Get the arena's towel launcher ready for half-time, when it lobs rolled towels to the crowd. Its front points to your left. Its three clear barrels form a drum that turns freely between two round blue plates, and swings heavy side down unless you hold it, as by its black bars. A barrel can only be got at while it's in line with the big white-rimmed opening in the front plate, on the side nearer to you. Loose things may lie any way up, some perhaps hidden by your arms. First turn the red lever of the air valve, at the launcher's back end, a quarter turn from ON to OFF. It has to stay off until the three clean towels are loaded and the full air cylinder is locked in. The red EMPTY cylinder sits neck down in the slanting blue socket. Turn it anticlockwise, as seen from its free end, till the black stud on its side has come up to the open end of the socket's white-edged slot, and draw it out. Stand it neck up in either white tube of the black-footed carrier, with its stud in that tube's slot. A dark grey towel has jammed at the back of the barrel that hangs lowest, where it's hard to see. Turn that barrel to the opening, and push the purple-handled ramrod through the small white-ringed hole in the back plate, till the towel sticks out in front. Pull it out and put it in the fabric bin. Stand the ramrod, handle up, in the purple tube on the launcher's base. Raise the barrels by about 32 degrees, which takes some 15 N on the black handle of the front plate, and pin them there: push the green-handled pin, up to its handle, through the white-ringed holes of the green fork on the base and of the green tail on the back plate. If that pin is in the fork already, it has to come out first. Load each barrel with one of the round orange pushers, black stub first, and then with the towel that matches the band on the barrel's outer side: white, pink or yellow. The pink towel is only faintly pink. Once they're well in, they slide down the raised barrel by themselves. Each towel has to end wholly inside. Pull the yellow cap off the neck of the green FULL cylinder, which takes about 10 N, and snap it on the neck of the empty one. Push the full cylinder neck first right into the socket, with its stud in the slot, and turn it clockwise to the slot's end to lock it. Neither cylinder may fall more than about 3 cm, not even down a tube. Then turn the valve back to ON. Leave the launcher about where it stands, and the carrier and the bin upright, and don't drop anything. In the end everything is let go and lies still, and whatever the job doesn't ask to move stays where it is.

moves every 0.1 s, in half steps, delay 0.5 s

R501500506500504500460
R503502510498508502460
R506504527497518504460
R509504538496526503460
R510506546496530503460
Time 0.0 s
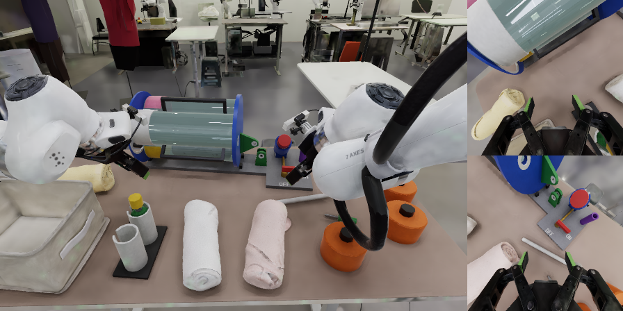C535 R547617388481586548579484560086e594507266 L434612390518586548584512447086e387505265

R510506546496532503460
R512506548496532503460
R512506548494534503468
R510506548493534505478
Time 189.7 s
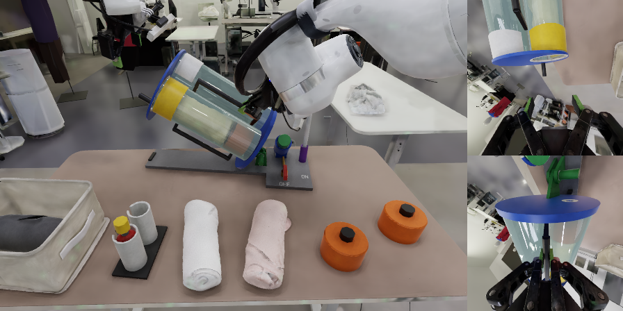C535 R509582425443559557463543418015e583511289 L435544423481587545464537414086e397507286

hold
hold
hold
hold
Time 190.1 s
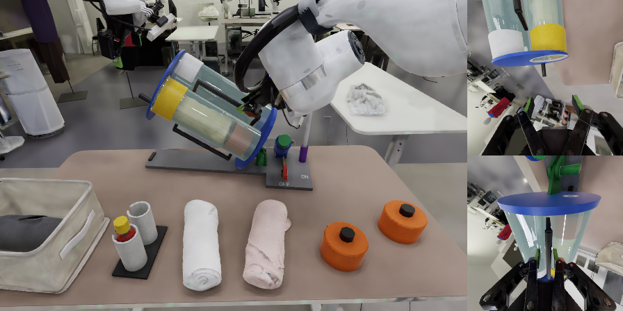C535 R508580424442558557462543418035e584510288 L435544423482588545464536414086e397507287

hold
hold
hold
R505496495
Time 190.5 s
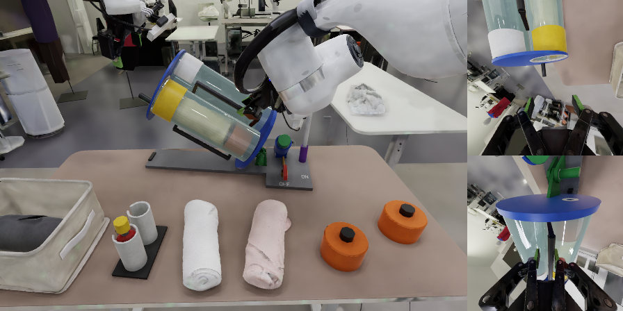C535 R509582425443558557462543418036e584510288 L435544423482588545464536414086e397507287

R512490489
R528474473
R540462459
R546472444495498493524
R545492439491496491524
R532504454491498491521
R532512456491496491511
R531526448488496486500
R536530440486496484500
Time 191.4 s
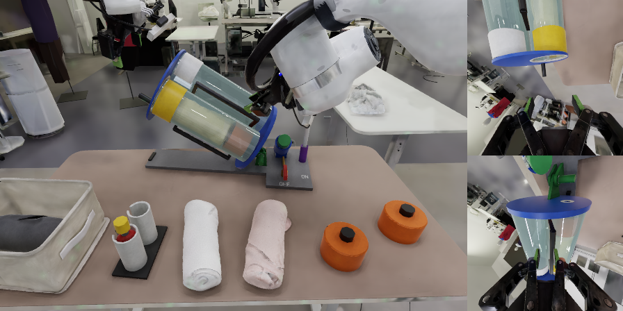C535 R515576419443558558462543418038e587509281 L435544423482588545464536414086e397507287

R534526442488498484500
R536528444486498484500
R536532444486496484500
R536528442486496484500
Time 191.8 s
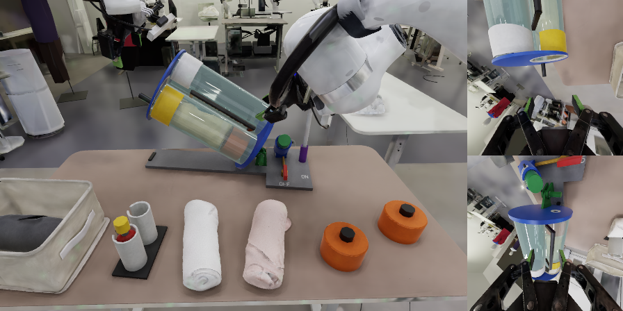C535 R522578409446566552467541415060e591507270 L435544423482588545464536414086e397507287

R538528443488498482500
R538530443488498482500
R536530442486498484500
R538530445486496484500
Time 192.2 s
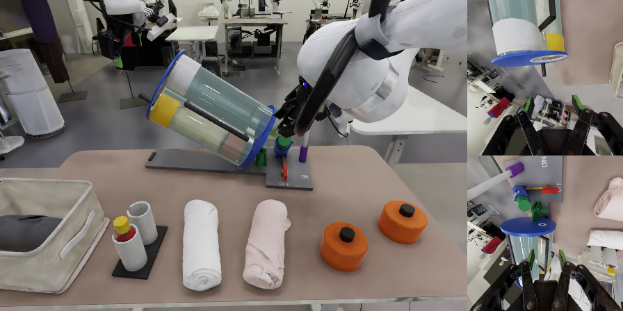C535 R529584397453576544474536410060e592507260 L435544423482588545464536414086e397507287

R538528445486496482500
R536528444488498484500
R538530443488498484500
R538530445488498484500
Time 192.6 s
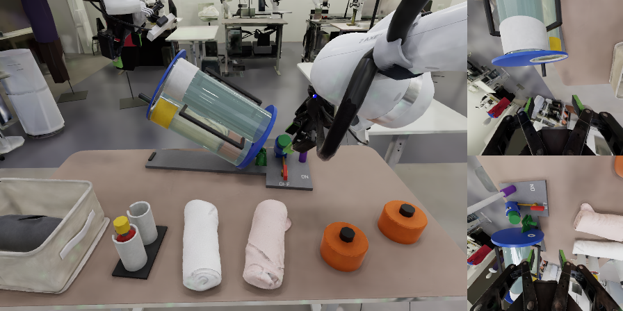C535 R537590386461585536480530407060e592509251 L435544423482588545464536414086e397507287

R538528445486498482500
R538528445486498482500
R538530445488498482500
R538530445488498482500
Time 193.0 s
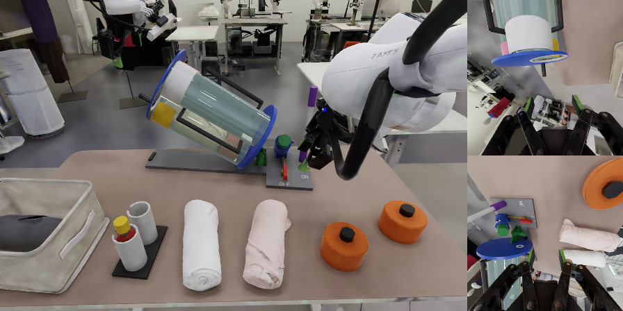C535 R544596374469591527486523404060e592510244 L435544423482588545464536414086e397507287

R538530443486498482500
R537526447488498484500
R524514469493498491500
R520512474495498491500
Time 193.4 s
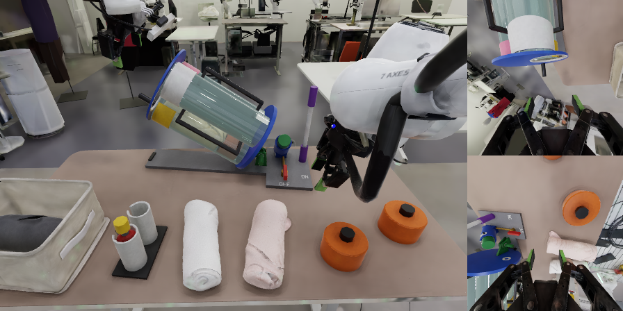C535 R551602363480596517491515402060e591513238 L435544423482588545464536414086e397507287

R522514473493498491500
R524516469493500489500
R520512474495500491500
R515510480495500493500
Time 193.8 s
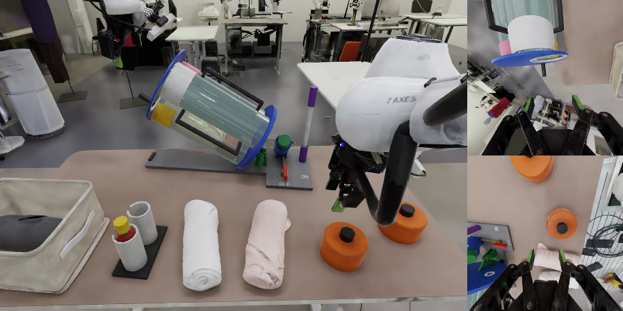C535 R558608352490599509494508401060e590515232 L435544423482588545464536414086e397507287

R514508486497500496500
R511504491
R510504489499500496500
R510504487497500496500
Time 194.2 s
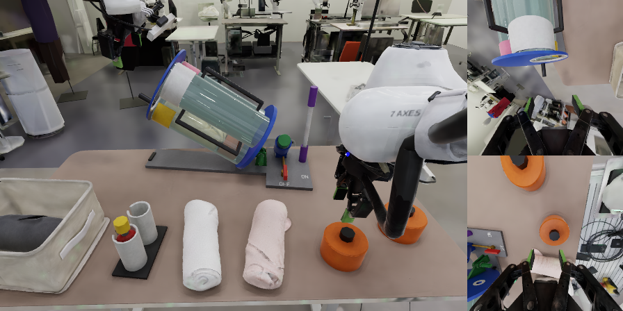C535 R562611347495600504496504400060e590516230 L435544423482588545464536414086e397507287

R510506487497500494500
R512506487499500494500
R510504489
R507502495
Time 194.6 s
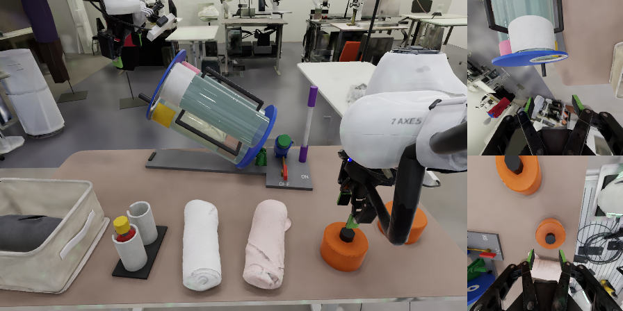C535 R563612344497600502496502400060e590517228 L435544423482588545464536414086e397507287

R504500499
hold
hold
hold
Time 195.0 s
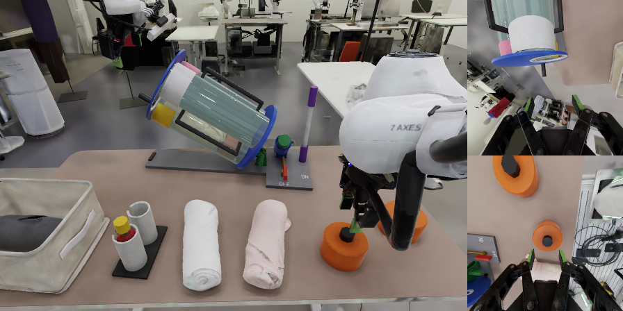C535 R564613342499600501497501400060e590517228 L435544423482588545464536414086e397507287

hold
hold
hold
hold
R504508501
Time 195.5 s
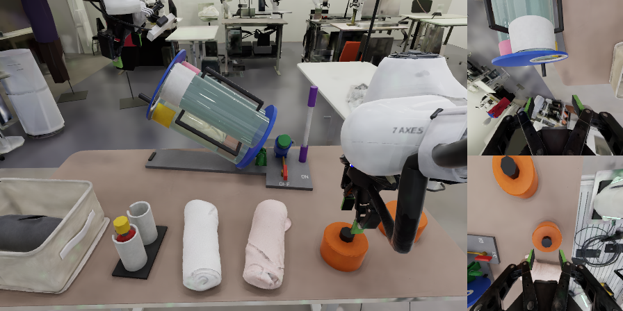C535 R565613342500600501497501400060e590518227 L435544423482588545464536414086e397507287

R506516499498500500500
R508530501
R508536503
R506532503500500500500
R502524500
R500518502
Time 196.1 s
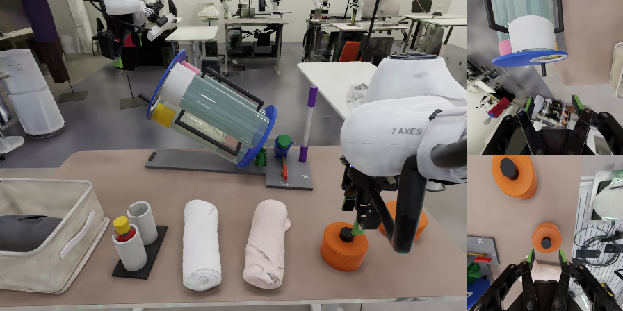C535 R566614342500600500497500400060e589517227 L435544423482588545464536414086e397507287

R500520502
R498518502
R498516502
R498510500
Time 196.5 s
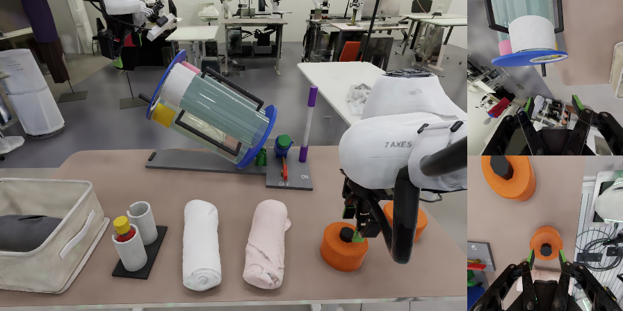C535 R567620342501600499496499400060e589516230 L435544423482588545464536414086e397507287

R498510500
R498512500
R498510502500500502460
R500504502500500502460
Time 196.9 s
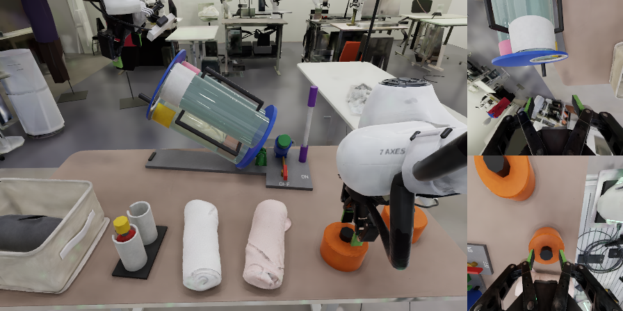C535 R567624342501600499496499400060e589515232 L435544423482588545464536414086e397507287

R498500502500500502460
R498500500500500500460
R498500500500500500464
R498500498500500500468
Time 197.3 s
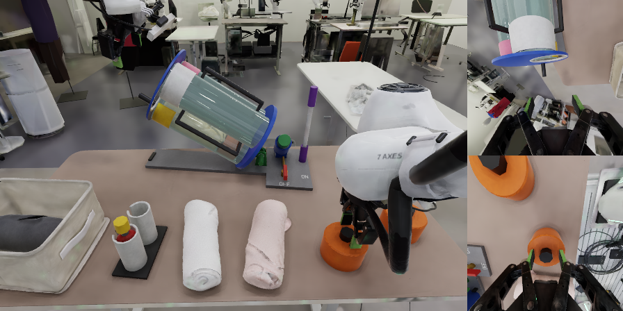C535 R567626342501600499496499400058e589515233 L435544423482588545464536414086e397507287

R500500498500500500468
R500500498500500500468
hold
hold
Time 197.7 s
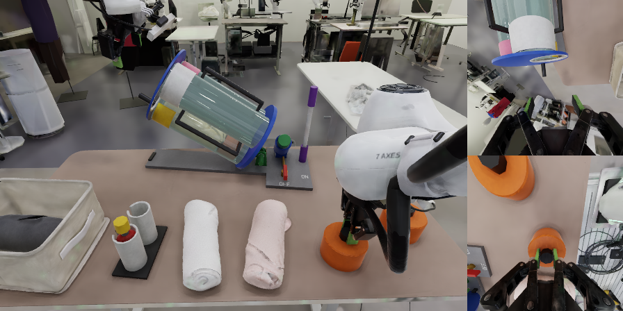C535 R567626342501600499496499400032e588514234 L435544423482588545464536414086e397507287

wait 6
R500492500 L503500496497498496460
R500484500 L507502491493496493460
R500456502 L517504482486494486460
R500434502 L524508475483490479461
R500422502500500502490 L524506475481490477471
R500426502499500504490 L519506476483490479481
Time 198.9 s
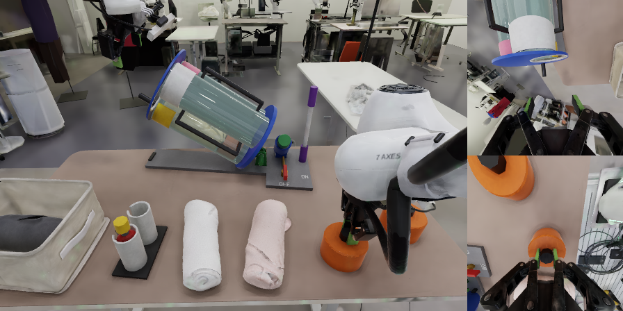C535 R567626342501600499496499400032e589515233 L435544423482588544464536414084e397507287

R501440504 L519504480484492484491
R489442509502500512490 L521506477482490481500
R476442513505500523490 L528508472479488477500
R464448515506500533490 L528508470475488472500
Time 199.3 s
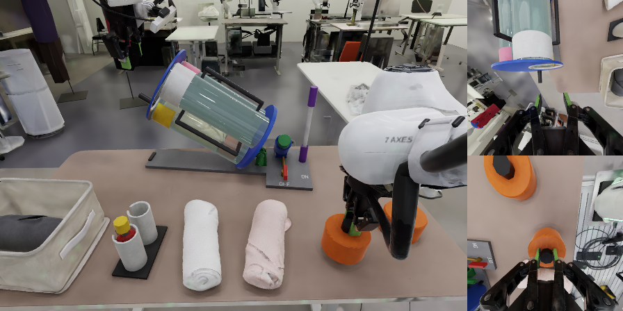C535 R566616342500600499496499400032e589517229 L439545419490594534473530409048e397508289

R457458516505500535490 L528508470475486472500
R453464520507500537490 L529508468475486472500
R455462522507500537490 L529508468477488475500
R455462520507500537490 L529508468477488475500
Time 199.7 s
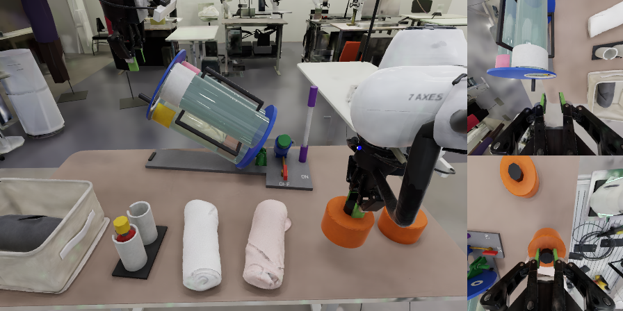C535 R564603343493600501496500400032e590519226 L443547414502598521484521403034e398508292

R455462522507500539490 L528508470477486475500
R455462522507500539490 L529508468477486473500
R457464522507500537490 L527508467477486473500
R457462522507500537490 L527508465475486472500
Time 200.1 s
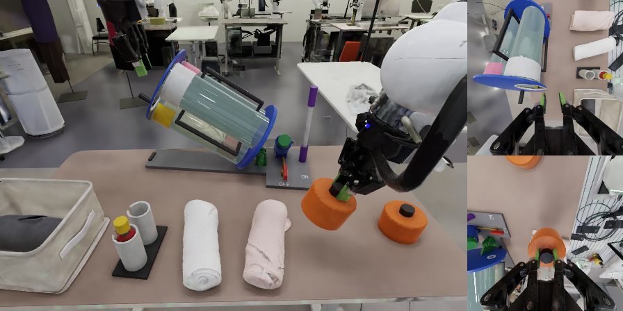C535 R555594346467594505496504400032e596519225 L450549407521598504497505400034e397509294

R455462522507500537490 L529508466475488472500
R457464522507502537490 L529508466477488475500
R456464524507502537490 L527508465477486475500
R457464522507500537490 L527506465477486473500
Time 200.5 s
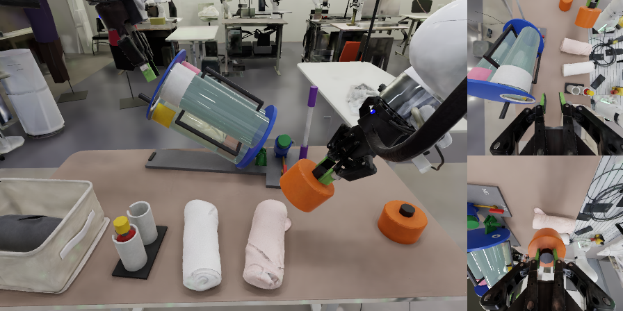C535 R545585350442581509495507400032e602519226 L456550400540591491506487401034e396509294

R456462524507500537490 L526508469477486473500
R456462524507502537490 L528510470477486475500
R456462524507502539490 L529508468477484475500
R456464524507500537490 L529508468477484473500
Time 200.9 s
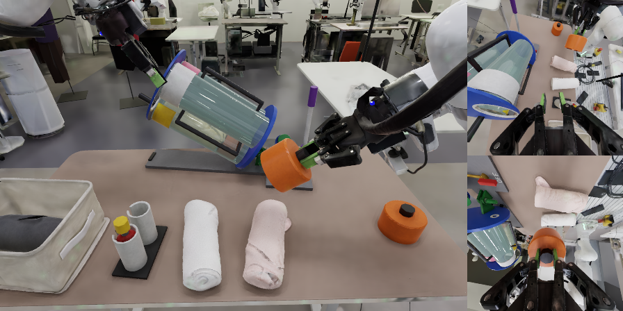C535 R535577354422561513492510401032e608518229 L462552393558579479511468406034e394508292

R458464527507500537490 L527508467477486473500
R461464523505500535490 L526508469477486473500
R465466521506502533490 L526508469477486475500
R476478517503502523490 L527508467477484475500
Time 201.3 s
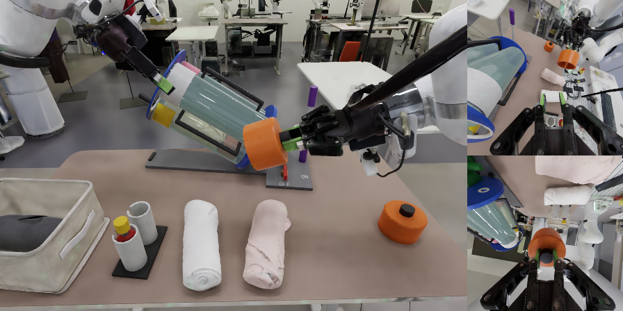C535 R525568357408536515489512401032e613516235 L469553387574562473511449415034e393507289

R484486514502502514490 L529508468477484475500
R495496507 L526508471479486475500
R499500504 L522508475483488479500
R501504504 L517506482486490484500
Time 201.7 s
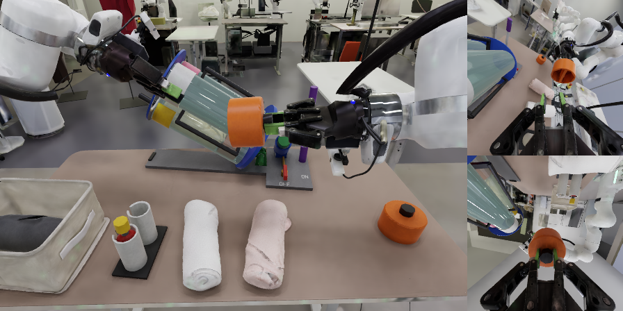C535 R516560361402510516486513402032e615513244 L475554380587541472508433426034e392506284

R503502504 L512504484489492488500
R503502504 L510504487491494489500
L510504489493494491500
L510506487493494491500
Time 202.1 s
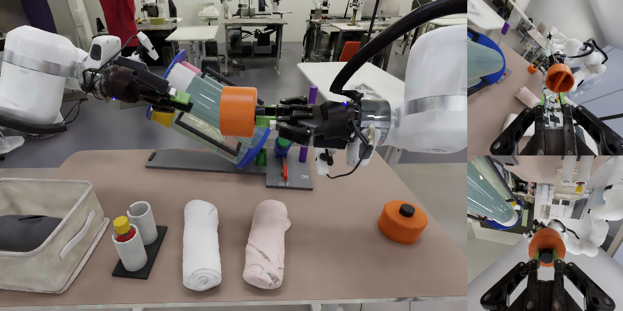C535 R513557362401500516484513402032e615512248 L480556374595520476501421439034e391506280

L508504489493496493500
L507504491493496493500
L507502491495496493500
L505504493496496497500
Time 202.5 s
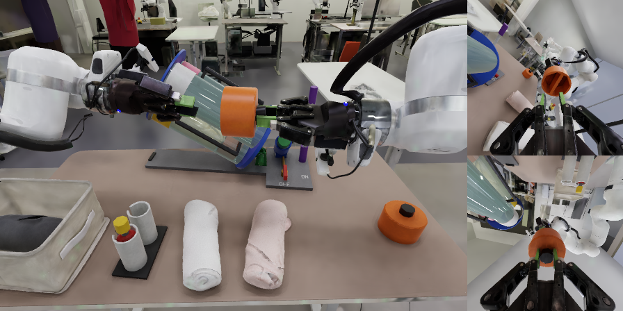C535 R513558363401500517483513402032e615512248 L483556371597509479496416445034e391505278

L501502496
hold
hold
L498504500
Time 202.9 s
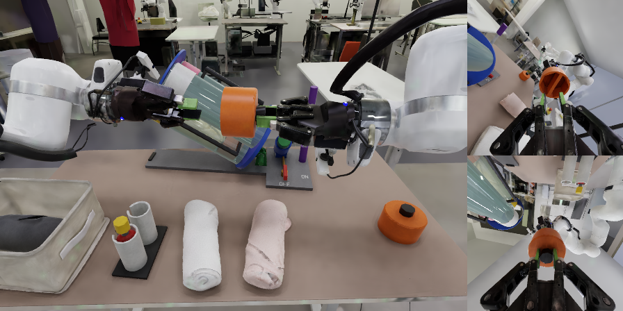C535 R513558363401500517483513402032e615512248 L485557369598502482492414449034e391505277

L498504500
hold
hold
hold
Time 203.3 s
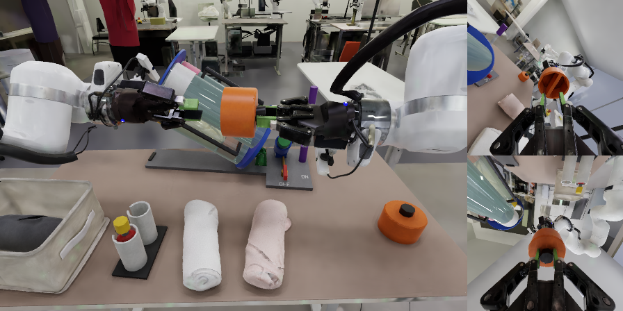C535 R513558363401500517483513402032e615512248 L485557368598501483492414450034e391505276

L502500498504500499500
L506500497508500499500
L513500496519500496500
L519498496525500495500
L523498495529498494500
L523498495533498494500
L523496495533498494500
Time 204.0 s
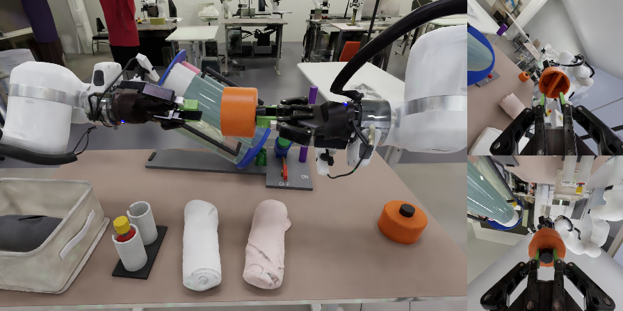C535 R513558363401500517483513402032e615512248 L485557368598501483492415449034e391505276

L523496495531498494500
L525498495531498494500
L525498495531500494500
L525498495525500495500
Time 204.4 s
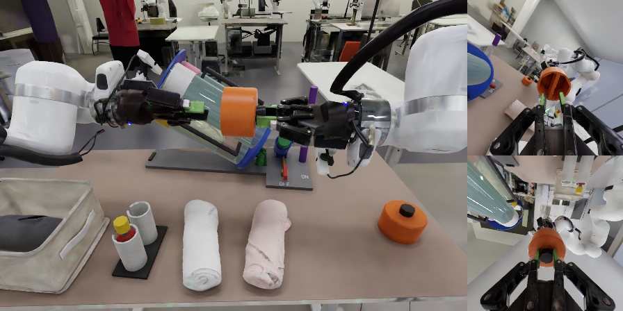C535 R513558363401500517483513402032e615512248 L489557367599502483490427433034e391505275

L527498498519500496500
L520500499510498497500
L516500500
L514500500502500498500
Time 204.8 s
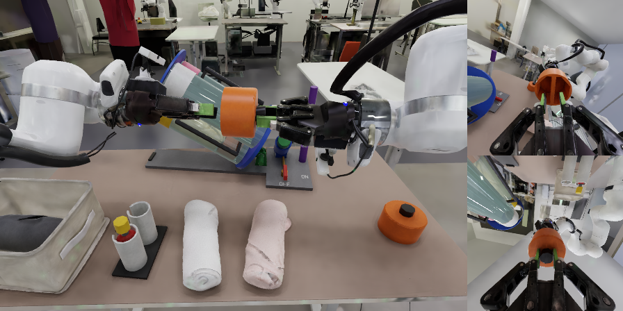C535 R513558363401500517483513402032e615512248 L494556366599502484488446417034e391505274

L518500500
L518500502
L512500502
L512500502
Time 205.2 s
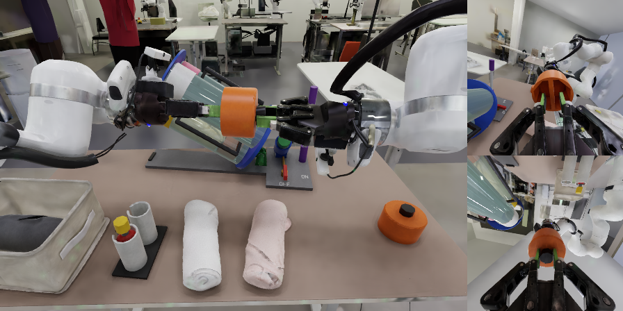C535 R513558363401500517483513402032e615512248 L498556365599502485487456411034e392505274

L512500502
L510500501502500498466
L506500503502500498466
L501500504500498500469
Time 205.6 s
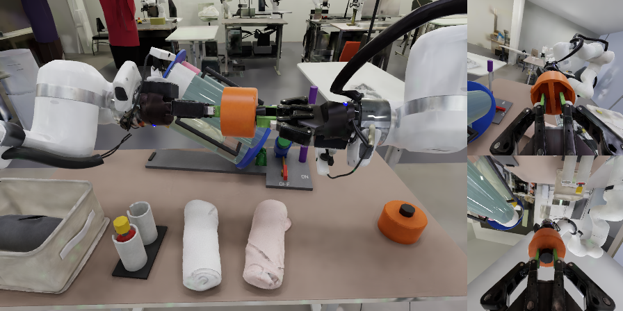C535 R513558363401500517483513402032e615512248 L501556364599502484487457411034e393505274

L502500502498498500479
L502498502498500498489
L502498500500500498489
L502498500500500500489
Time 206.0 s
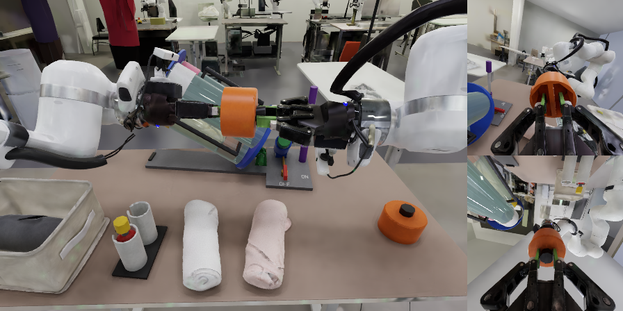C535 R513558363401500517483513402032e615512248 L503556364599502484487457411026e393505275

hold
hold
hold
hold
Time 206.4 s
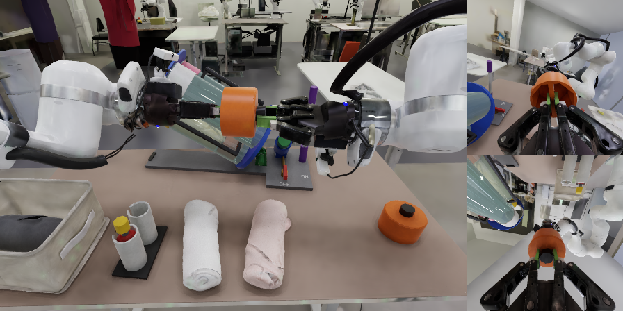C535 R513558363401500517483513402032e615512248 L503556364599502485487457411010e393505275

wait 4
R498500498500498498523
R498500498500498498523
R498500500500500500523
R501498504500502500515
R503500504500502500506 L496504501
L496502501
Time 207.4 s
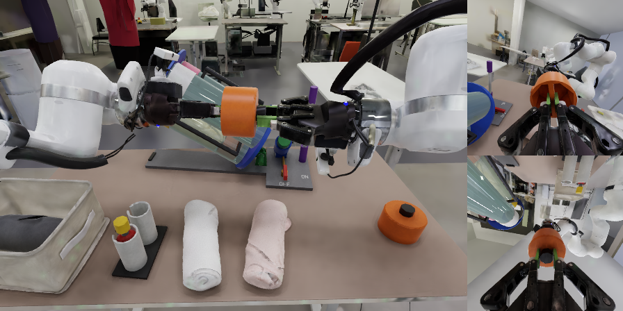C535 R514558363401500517483513402032e615512248 L503556364599502485487457411010e393505275

hold
hold
hold
hold
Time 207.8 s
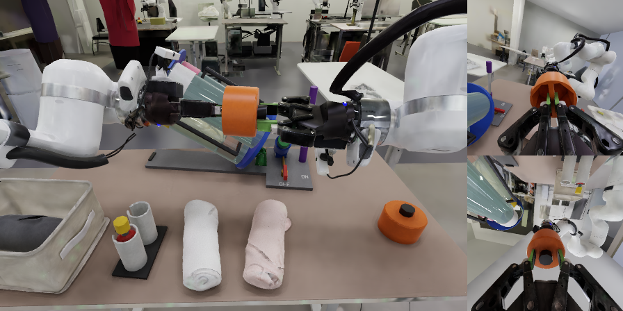C535 R513558363401501516484514402055e615512248 L503556364599502485487457411010e393505275

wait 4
R512500498 L492500501
R525500495 L484500502
R546500500500500498479 L460500513506502501490
R558502506499500494479 L440498522512504504490
R538502505499500496483 L457498516508504503490
R511502520499500492493 L465498519512504504490
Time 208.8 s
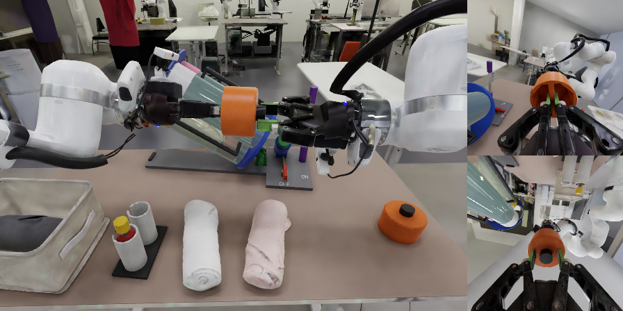C535 R514558363401501517484513402055e615512248 L503556364599502485487457411010e393505275

R500508542498502486500 L462500529517504506490
R504508559496504481500 L438496544521506509490
R498508560496504481500 L440496540521508509490
R493510564495504479500 L446500541521508509490
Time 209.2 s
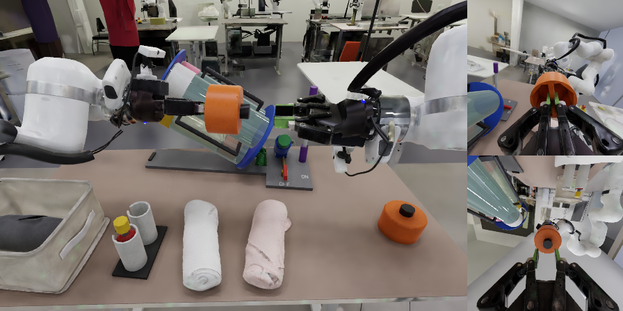C535 R523558364402504518483514402037e616513245 L494556368599503484487461409010e392505275

R489508569495504479500 L446498541521508507490
R492506545498502488500 L464498525514506504490
R494508544498502488500 L464498525513504506490
R495510554496504481500 L457498533519504507490
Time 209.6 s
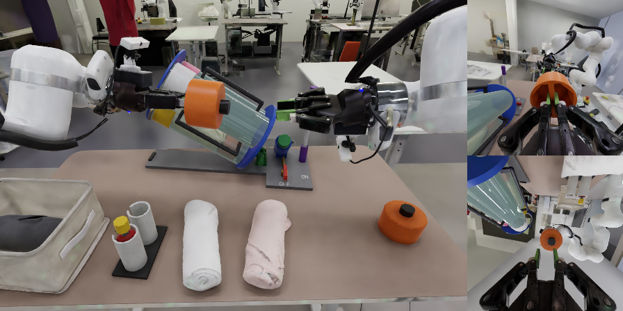C535 R525559373403514519482514403034e613511250 L484555374598510482485473405010e391505278

R488508573495506477500 L437496546521506509490
R488506545498502486500 L462500525513506506490
R494506542498502488500 L468500526513506506490
R497508552496504483500 L457496533519506507490
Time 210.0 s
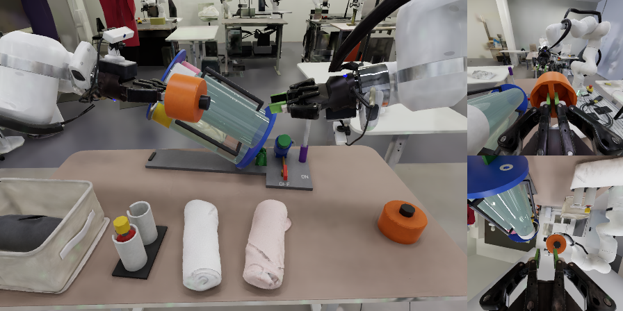C535 R523561384406526521482513403034e607509259 L474555381596516479482486403010e390506284

R488510571495504477500 L437496546523506509490
R488510547496502485500 L462498527513504506490
R496506544498504488500 L469500524513504506490
R497508552498504484500 L457498535519506507490
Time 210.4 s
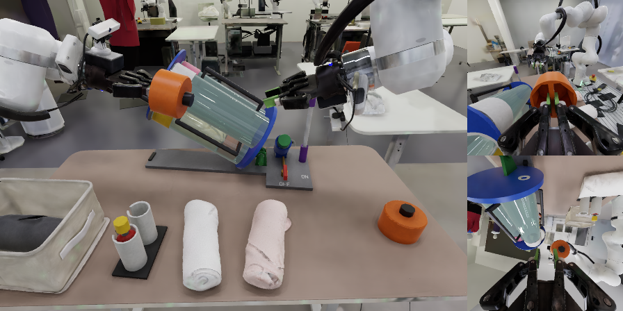C535 R522563395411538524480514403034e601507268 L464554388595523479479498402010e390507288

R486510571495504477500 L437496548521506509490
R488508547496502487500 L462498527512506504490
R496504544498502488500 L468500526514504504490
R497506550496504483500 L457498535521506507490
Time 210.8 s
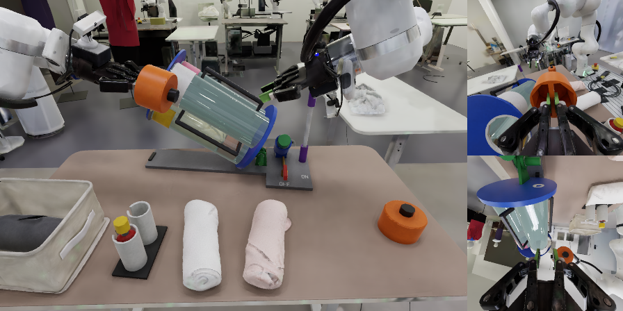C535 R521564407417550525479514403034e596508277 L455554395593530479475510404010e389508293

R486510571495504477500 L437494546523506509490
R486510546496502485500 L462496527511504506490
R495506538495502489500 L466500528513504506490
R499504540496502487500 L457498535519506507490
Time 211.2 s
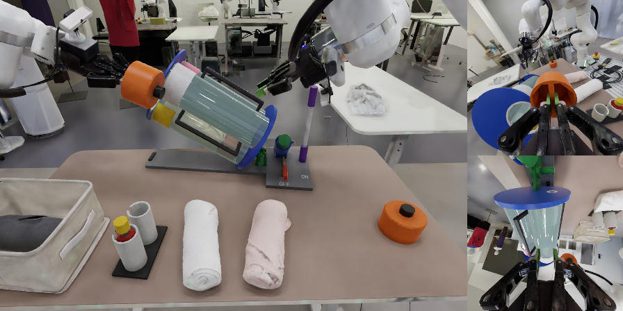C535 R520566418424560526478515403034e591509286 L446553402591535480471521407010e388510298

R492510559496504481500 L437496546523506509490
R489508539498502488500 L462498527513504506490
R493502521497500494500 L471500532513504506490
R500500518497500494500 L466500544519506507490
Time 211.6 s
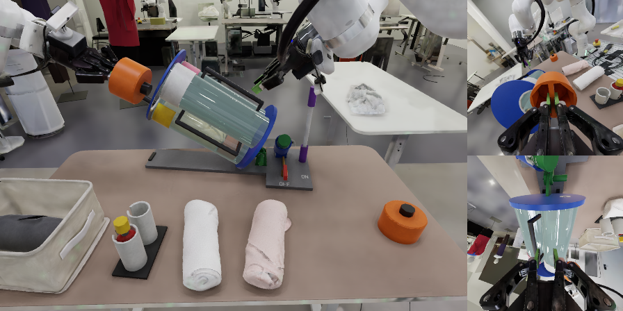C535 R519567429433569527477515404034e586513295 L436553409589542482467532411010e387512304

R497504520499500494500 L464504542515504506490
R493506509 L497510534506502503490
R496502497 L521512535504500503490
L521510535
